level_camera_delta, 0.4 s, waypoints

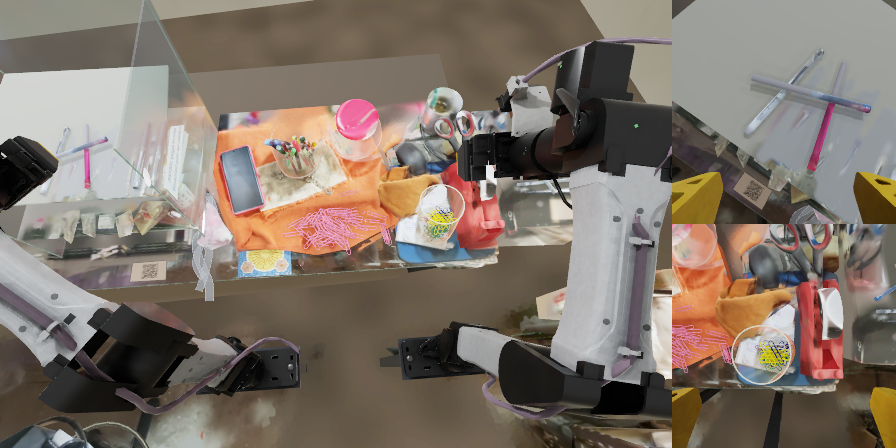R 257 482 307, -4 89 46, 100 0 8, 94. L -475 450 263, -29 74 61, 77 -20 60, 71. Camera 798, -1 93 38, 100 1 0

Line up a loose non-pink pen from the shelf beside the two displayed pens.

R500500500 L492502529507439477499
